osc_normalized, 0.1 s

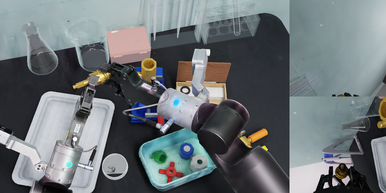R 538 62 232, 68 70 -22, -21 -9 -97, 38. L 537 101 225, 74 -45 50, -61 -15 78, 24. Camera 98 59 852, 52 -8 -85, -15 -99 0

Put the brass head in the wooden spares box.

[0.015, 0.014, -0.004, 0.000, 0.000, 0.000, -0.10, 0.000, 0.000, 0.000, 0.000, 0.000, 0.000, 0.71]
